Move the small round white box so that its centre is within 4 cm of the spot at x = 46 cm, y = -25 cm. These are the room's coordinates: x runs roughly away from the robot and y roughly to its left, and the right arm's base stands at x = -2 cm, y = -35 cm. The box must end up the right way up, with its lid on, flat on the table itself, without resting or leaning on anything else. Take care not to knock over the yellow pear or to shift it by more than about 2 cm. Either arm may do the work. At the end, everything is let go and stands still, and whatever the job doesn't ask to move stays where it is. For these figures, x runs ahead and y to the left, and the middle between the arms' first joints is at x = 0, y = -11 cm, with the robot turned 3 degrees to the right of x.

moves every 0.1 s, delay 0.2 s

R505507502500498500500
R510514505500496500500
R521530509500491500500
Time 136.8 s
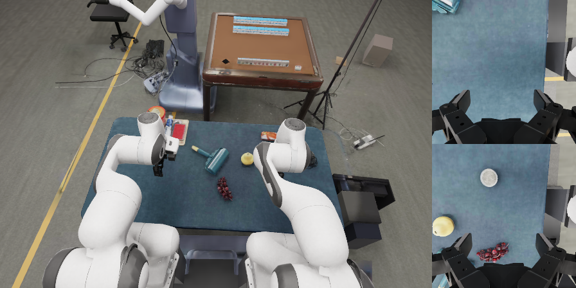C555 R570736376502600498496498400085e563651259 L445739381499600498493498400085e440651265

R531545513500487500500
R541561516499483500500
R546570517498481500500
R547576517497480499500
R546578517497479499500
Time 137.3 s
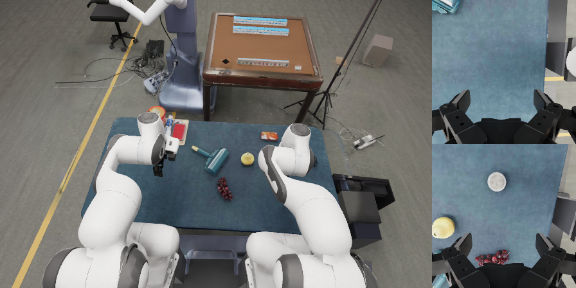C555 R578746380500600502508502400085e565649265 L445739381499600498493498400085e440651265

R542580516497479498500
R539581515497478498500
R532578512498480498500
R526575509498481498500
R516565507498486499500
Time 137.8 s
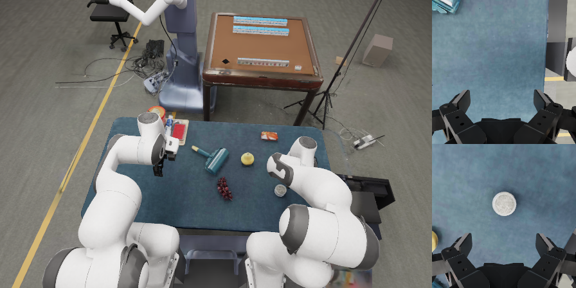C555 R593772386499600502532502405085e570644289 L445739381499600498493498400085e440651265

R508556506498490500500
R502542505498494500500
R501532506499496500500
R500520505
R500511504
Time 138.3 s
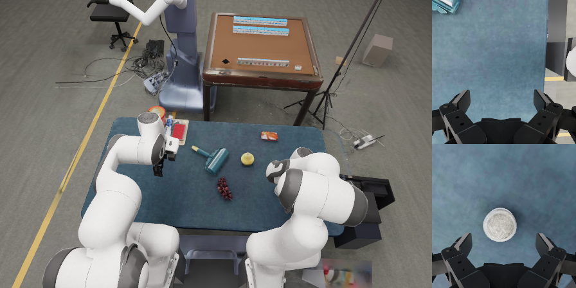C555 R598794386501600500546500411085e572646313 L445739381499600498493498400085e440651265

R500506504
R499504503
R499504503
R499504502
R499505502
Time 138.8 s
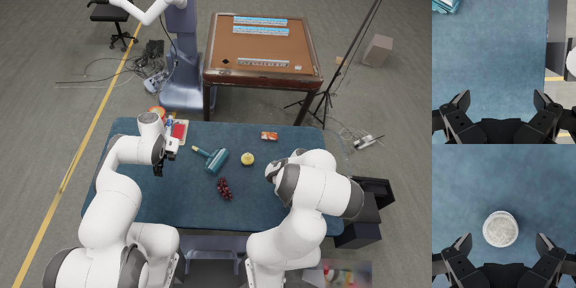C555 R599796387501600500546500411085e572647317 L445739381499600498493498400085e440651265

R499505502
R499505502
R499505502
R499505502
R499505502
R499504501
R500503501
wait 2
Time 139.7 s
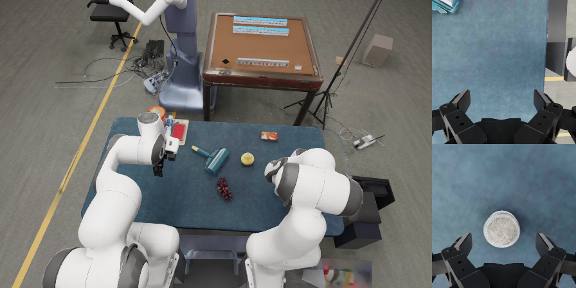C555 R598797387500600500547500412085e572647318 L445739381499600498493498400085e440651265

hold
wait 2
R499509501
R497519502
R497530502
R497538501
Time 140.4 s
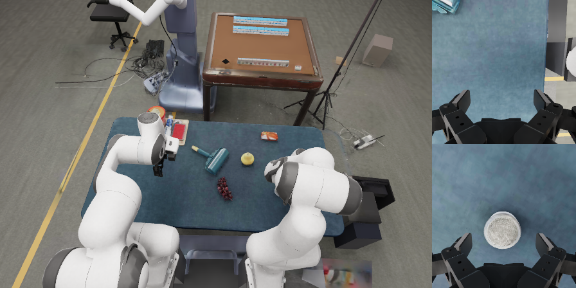C555 R598798388500600501547501412085e572648320 L445739381499600498493498400085e440651265

R498531501
R500525501
R502519502
R503510503500501500460
R503505502500501501460
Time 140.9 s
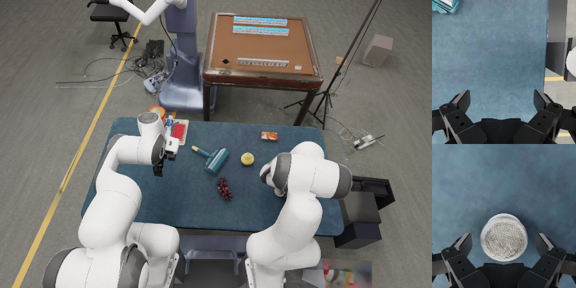C555 R597808388501600500547500412085e572652331 L445739381499600498493498400085e440651265

R502501502500500501460
R501499502500500501460
R501499501500500501460
R500499500500500501460
R500499500500500501460
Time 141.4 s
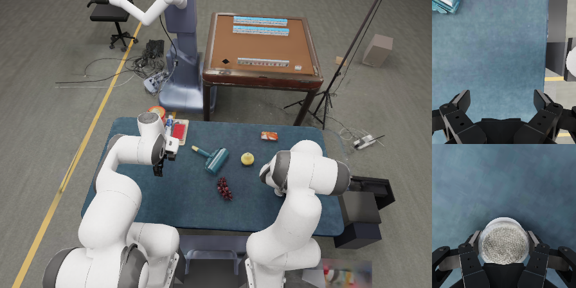C555 R597810388501600500547499412058e572654334 L445739381499600498493498400085e440651265

hold
hold
hold
hold
R501491500
R500482499
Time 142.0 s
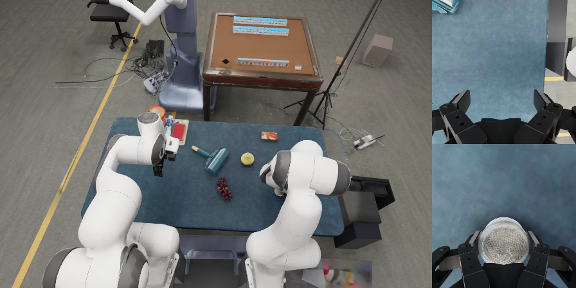C555 R597810388500600500547500412058e572653333 L445739381499600498493498400085e440651265

R500474499
R500466497
R498469497
R496476496
R495484494
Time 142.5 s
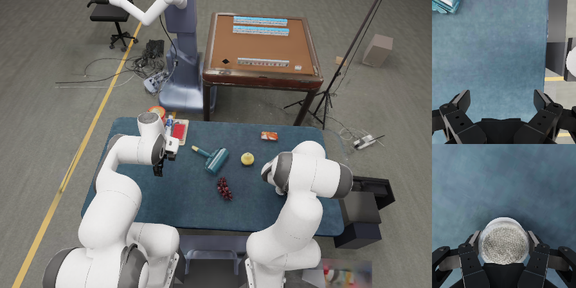C555 R599806389500600500548500412058e573652331 L445739381499600498493498400085e440651265

R494491491
R495494490
R495494490
R496493492
R496493492
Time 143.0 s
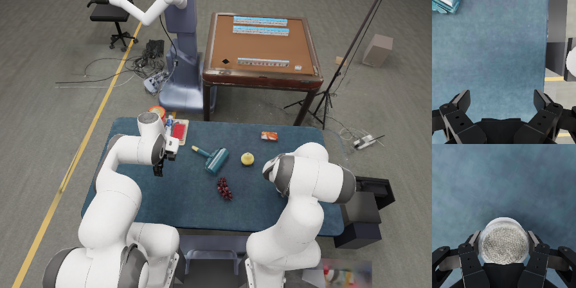C555 R598803390499600501548501412058e572650327 L445739381499600498493498400085e440651265

R496493493
R496493493
R496493493
R496493493
R496493493
R496493493
R497494494
R498495496
R499497498
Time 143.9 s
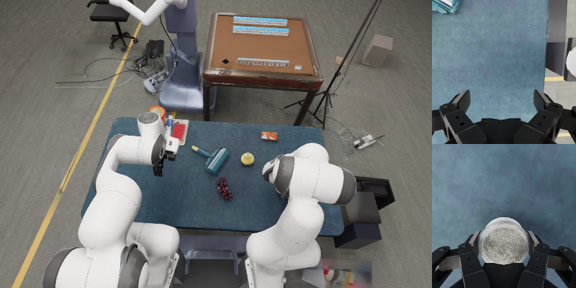C555 R598803389500600500547500412058e572650326 L445739381499600498493498400085e440651265

R500498499
hold
hold
hold
hold
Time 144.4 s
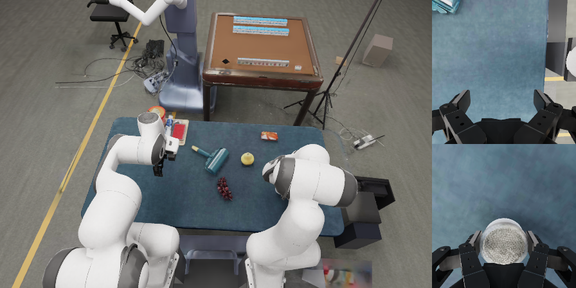C555 R597802388500600500547500412057e572649324 L445739381499600498493498400085e440651265

R492499503
R484500507
R467500514
R453500520
R441500526
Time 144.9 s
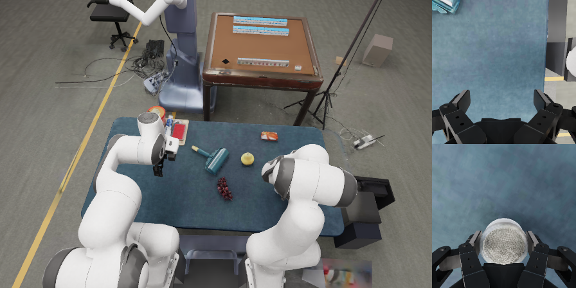C555 R595801389500600500547500412057e571649324 L445739381499600498493498400085e440651265

R436500530
R436501532
R437503533
R439505534
R439509535
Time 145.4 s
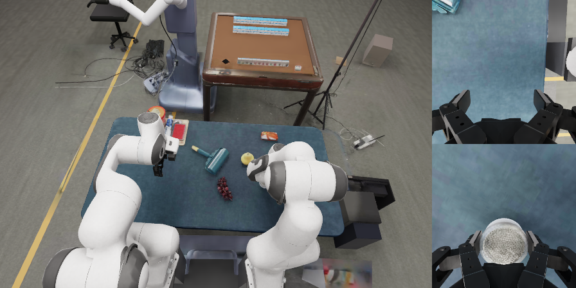C555 R573799397500600501547501412057e565649325 L445739381499600498493498400085e440651265

R439513535
R438516535
R445523533
R451528530
R467535523
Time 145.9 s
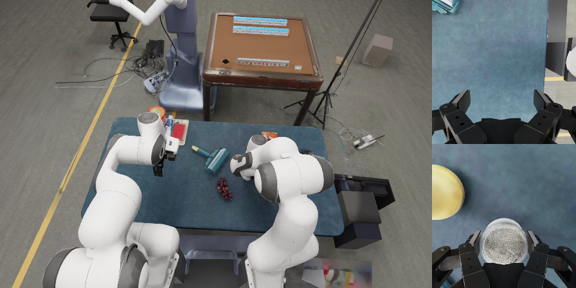C555 R547798408500600501547501412057e558652330 L445739381499600498493498400085e440651265

R481539517
R491536513
R496532511
R496526511
R496521510
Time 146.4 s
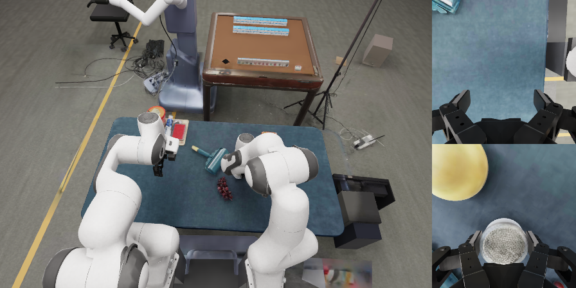C555 R540806412501600499547499412057e553657338 L445739381499600498493498400085e440651265

R495517509
R495514509
R495512509
R495512509
R495512508
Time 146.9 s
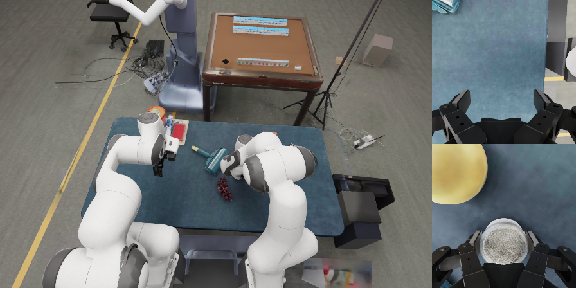C555 R540809413501600499547498412057e552659341 L445739381499600498493498400085e440651265

R495512508
R495512508
R495512508
R495512508
R495512508
R496512507
R498511505
R499511502
R499511500
R499511500
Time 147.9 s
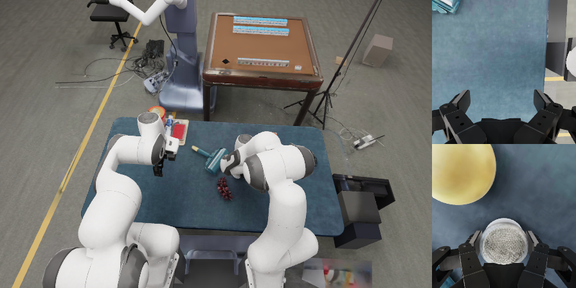C555 R539809415500600500547500412057e552660342 L445739381499600498493498400085e440651265

R499508500500501500527
R499505500500501500527
R499503500500501500527
R499499500500500500522
R499485501500500500509
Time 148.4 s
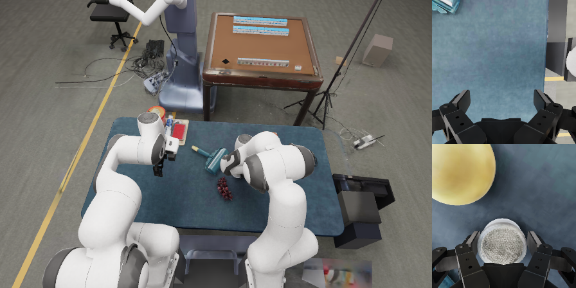C555 R539810415501600500547500412070e552660342 L445739381499600498493498400085e440651265

R499472501
R500451499
R501433495
R502429493
R503432491
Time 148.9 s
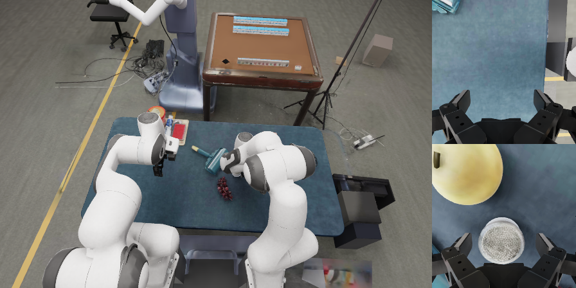C555 R538805417500600501547501412085e553658340 L445739381499600498493498400085e440651265

R504453489
R505474487
R505491486
R506499486
R505500487
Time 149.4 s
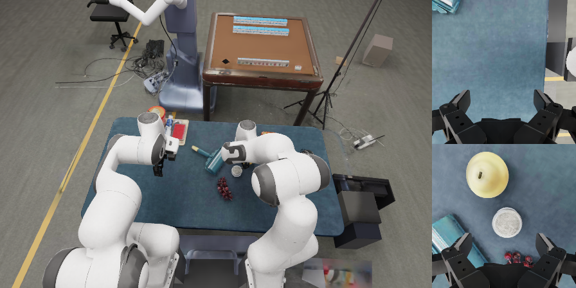C555 R538786418499600502546502411085e557651328 L445739381499600498493498400085e440651265

R505499489
R504498490
R504497490
R504497490
R504497490
R504497490
R504497490
R503497491
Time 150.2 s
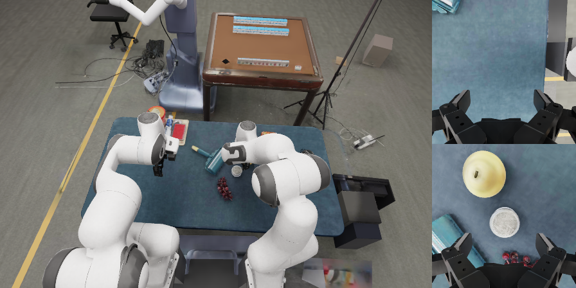C555 R538787417499600501546501411085e557651327 L445739381499600498493498400085e440651265

R502496492
R501495495
R501496496
R501496497
R500497498
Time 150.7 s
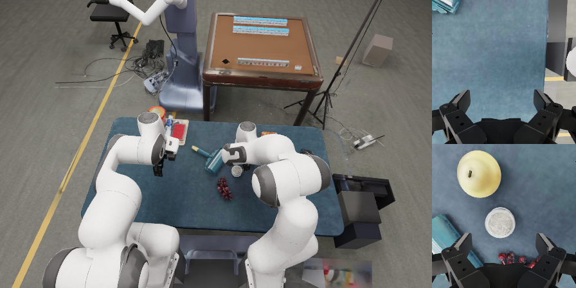C555 R539787415501600500547500412085e557650326 L445739381499600498493498400085e440651265

R500497498
R500497498
R500497498
R500497498
R500497498
R500498498
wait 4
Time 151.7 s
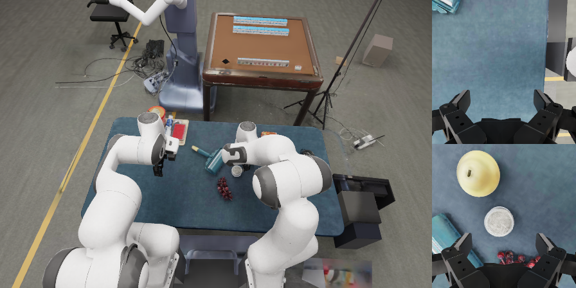C555 R539786415501600500547500412085e557650326 L445739381499600498493498400085e440651265

hold
hold
hold
hold
hold
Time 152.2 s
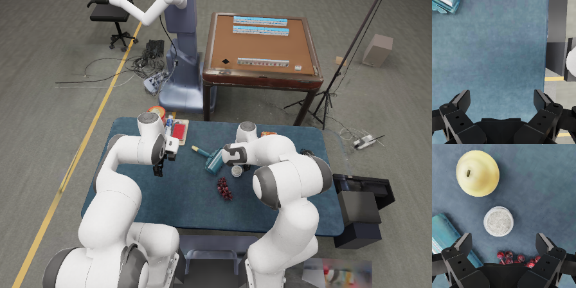C555 R539786415501600500547500412085e557650325 L445739381499600498493498400085e440651265

hold
hold
hold
hold
hold
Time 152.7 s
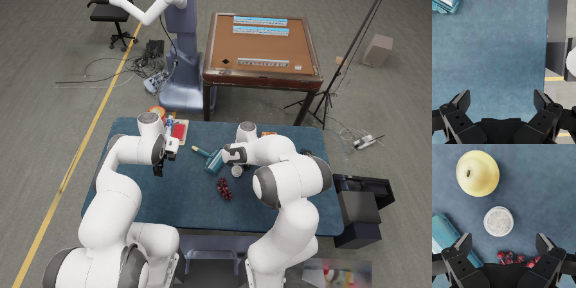C555 R539786415501600500547500412085e557650325 L445739381499600498493498400085e440651265

hold
hold
hold
hold
hold
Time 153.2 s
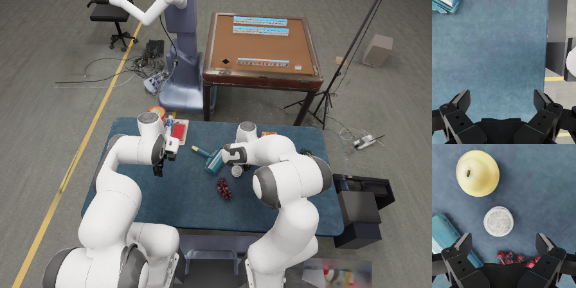C555 R539786415501600500547500412085e557650325 L445739381499600498493498400085e440651265

done
